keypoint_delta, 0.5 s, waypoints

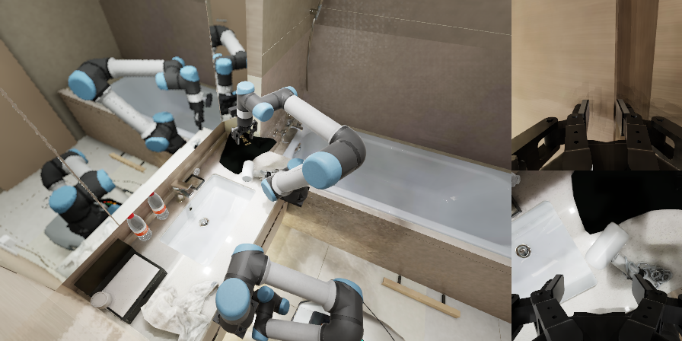R -57 817 929, -5 100 1, 84 4 54, 70. L -76 1502 393, -77 50 39, -45 -86 23, 29. Camera 1742, 0 75 66, 100 0 0

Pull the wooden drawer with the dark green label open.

R514517498505498493487500503 L505502497498496502502503500
